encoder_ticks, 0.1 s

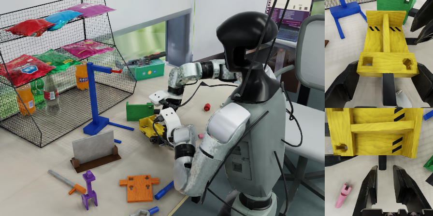R joints -75 -48 58 5 27 66 54, 322 -101 49, 12 27 -96, 93 -38 1, 24. L joints -28 18 -40 -24 -49 48 48, 294 -23 38, 79 -32 -52, -38 -92 -1, 70. Camera -261 819 710, 48 -73 -49, -84 -55 0
1199,1502,2705,2101,2356,2794,2658,24,1731,2257,1598,1779,1490,2591,2595,70

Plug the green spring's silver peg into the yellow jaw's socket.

1216,1416,2655,2079,2399,2777,2701,29,1731,2257,1598,1779,1490,2591,2595,29
